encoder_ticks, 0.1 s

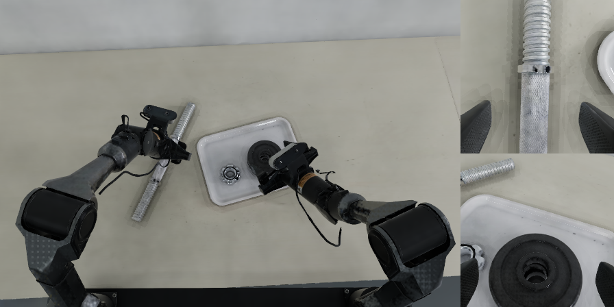R joints 23 102 -29 -19 -38 9, 346 -109 77, 67 49 -55, 58 -81 -1, 99. L joints -20 112 -65 -6 28 9, 392 156 39, 29 -16 -94, -38 -92 4, 74. Camera 9 -9 982, 36 0 -93, -2 -100 -1
2308,3208,1719,1827,1621,2156,99,1824,3322,1307,1978,2369,2145,74

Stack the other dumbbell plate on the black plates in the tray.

2275,3074,1779,1732,1672,2228,100,1821,3281,1272,2007,2454,2160,75
